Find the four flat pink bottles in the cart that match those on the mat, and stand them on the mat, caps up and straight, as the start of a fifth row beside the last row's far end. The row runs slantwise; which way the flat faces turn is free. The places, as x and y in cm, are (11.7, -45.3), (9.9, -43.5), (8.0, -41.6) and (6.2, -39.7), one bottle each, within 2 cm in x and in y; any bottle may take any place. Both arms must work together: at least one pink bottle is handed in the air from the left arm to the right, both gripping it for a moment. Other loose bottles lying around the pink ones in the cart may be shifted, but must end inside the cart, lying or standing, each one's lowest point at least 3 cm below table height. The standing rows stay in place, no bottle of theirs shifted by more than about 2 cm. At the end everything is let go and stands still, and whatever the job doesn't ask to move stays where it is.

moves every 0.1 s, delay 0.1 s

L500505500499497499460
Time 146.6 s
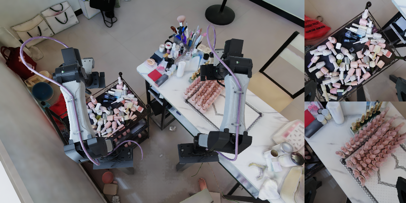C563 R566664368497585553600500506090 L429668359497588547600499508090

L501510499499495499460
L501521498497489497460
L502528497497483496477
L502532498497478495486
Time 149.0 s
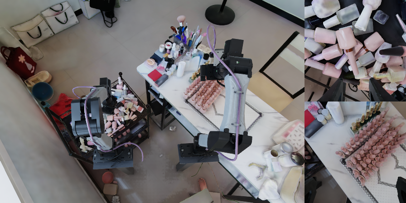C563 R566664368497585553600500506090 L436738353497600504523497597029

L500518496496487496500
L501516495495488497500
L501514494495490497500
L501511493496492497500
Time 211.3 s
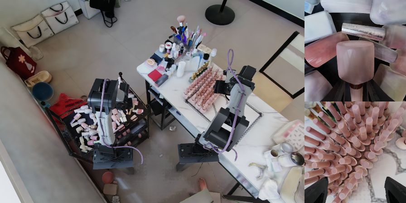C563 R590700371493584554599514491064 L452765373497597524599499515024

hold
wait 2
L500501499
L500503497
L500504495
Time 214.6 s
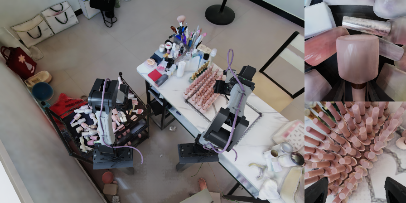C563 R590700371493584554599514491064 L452767372497597525599499515024

L501500499500500500476
L501500499500500500487
L501500499500500500487
L501500499500500500487
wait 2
L500500500
hold
L500495500
L500490499
R497499498501498500500 L500478499
R493498497502496500500 L501465501
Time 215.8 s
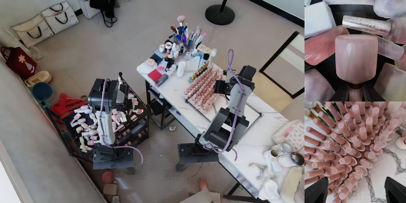C563 R590700371493584554599514491064 L452766371497597524599500515013

R484497493505492501500 L503453505500499499490
R476498489506487502500 L505448507499498498490
R471500486507484503500 L511447506495494495490
R470499486508483503500 L515448503491491493490
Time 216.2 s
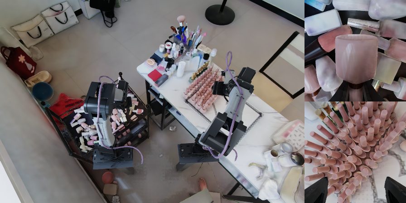C563 R586698370489580559599514498064 L452755372497597523599500516013

R476501489505486503500 L514461499491491493490
R475501488505486504500 L517461495488490492490
R474501488506485504500 L520460491485488491490
R476503488505487504500 L519461494487489491490
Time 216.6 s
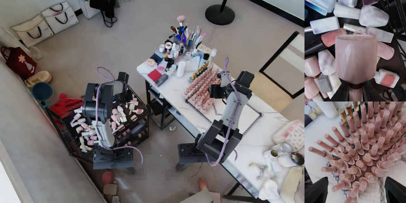C563 R579696367480575563598515513064 L455744374500599515597496524013

R474501487506486504500 L525461493487488490490
R472499487506484504500 L529464486484486489490
R476501488504487504500 L525472485485489491490
R475501487505486504500 L530477484485488490490
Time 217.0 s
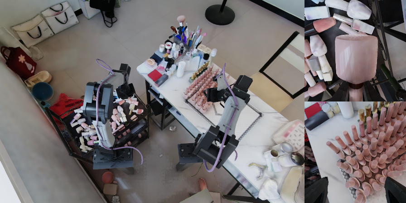C563 R573695363471571565595515527064 L462733374508600506593491535013

R473501486506486504500 L535483479482487490490
R475503487504487504500 L532487481484488492490
R474501487505486505500 L537484483485487491490
R472500487505485505500 L539482482484485490490
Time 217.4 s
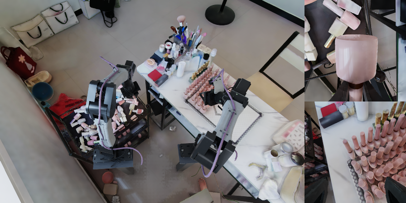C563 R567694360463566565592514537064 L470729371515599495589489543013

R474502487504487505500 L534483485486487491490
R472500486505486505500 L538482484485486490490
R470500485506485505500 L540481482483485490490
R473501487505486505500 L536482485485487491490
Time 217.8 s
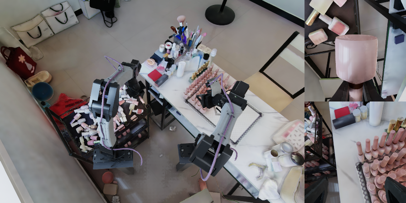C563 R561692357454561565586512549064 L481726368525596486582487555013

R472501486505485505500 L539481484484487490490
R471499485505484505500 L541480482483486490490
R473500487504486505500 L535482484484487491490
R471501487505486505500 L539481483483486490490
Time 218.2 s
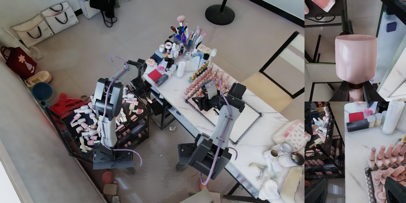C563 R555691354445556562579509561064 L492723364534591478575487565013

R470502487505485506500 L541479483482485489490
R474503489504487506500 L536480486484487491490
R473504492505487506500 L540479485484487490490
R471506494505486505500 L542478484482486489490
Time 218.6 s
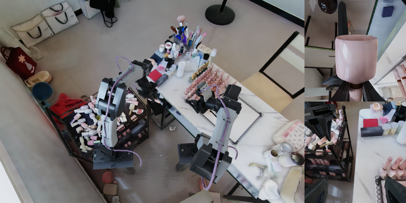C563 R547691352436551558570507571064 L503719361544585472567490574013

R474505496505487505500 L537480486484487490490
R474505499506487505500 L541478488484486489490
R475506501506488505500 L542477490484486489490
R477507500504490505500 L536479492486488490490
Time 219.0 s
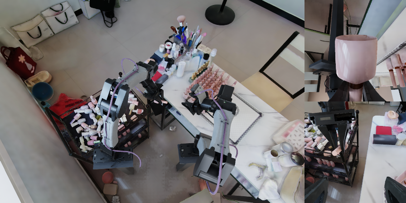C563 R541692350429547552560503580064 L511717357552579467559495581013

R479508503504492504500 L531481493488490491490
R481509505503494504500 L525483496490491492490
R483510504502495504500 L520485497492493493490
R487510506500498503500 L514487497494495495490
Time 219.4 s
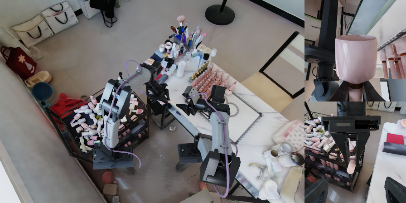C563 R532695350422542545550500587064 L520713355561572466550499587013

R490510507 L510489496495497496490
R492511507 L507490496495498496490
R495512507 L506490496496499496490
R496513507 L505490495496500496490
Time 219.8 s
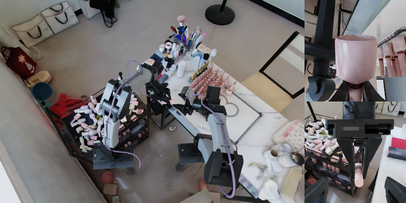C563 R528697351419540544547500588064 L522713356562571466548500588013

R498511505 L505491495496500496490
R497512504 L505491496496500496490
R497512504 L505491496496500497490
R497514504497502500500 L505491496496500497490
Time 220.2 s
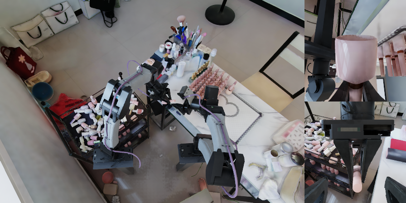C563 R527697352419539545548499588064 L522713355563570466548500588013

R499512503497502500500 L505491496497500497490
R500509503 L505491496496500497490
R500508502 L504491496496500497490
R500509501 L504491496497500497490
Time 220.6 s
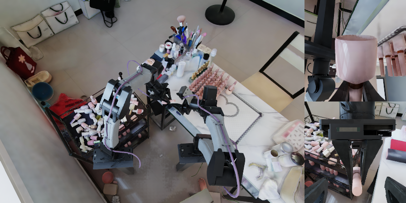C563 R526698353419538545548498588064 L522713355563570466548500588013

R501509500497501499500 L505491496497500497490
R501510500497501499500 L505491496496500497490
R501510499497501499500 L505491496496500497490
R501510499497501499500 L505491496497500497490
R501510499497501499500 L505491496497500497490
R501510499497501499500 L505491496496500497490
R501510499497501499500 L504491496496500497490
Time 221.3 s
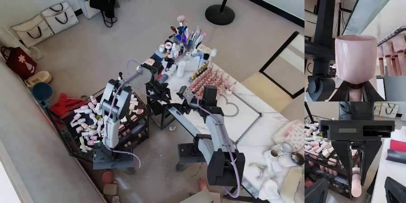C563 R526698353420538545549498587064 L522713355563570466548500588013

R501508500 L505491496496500497490
R500507500 L505491496497500497490
R500506500 L504491496496500497490
R500506500 L504491496496500497490
R500506500 L505491496496500497490
R500506500 L505491496497500497490
R500505500 L505491496497500497490
R500505500 L505491496496500497490
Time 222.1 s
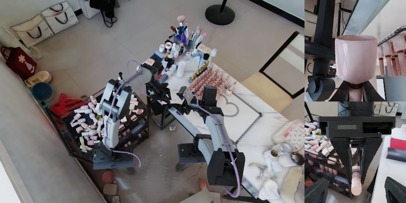C563 R526699353420539546549499587064 L522713355563570466548500588013

R500505500 L505491496496500497490
R500505500 L505491496497500497490
R500505500 L505491496496500497490
R500505500 L505491496496500497490
R500504499 L505491496496500497490
L505491496497500497490
L504491496496500497490
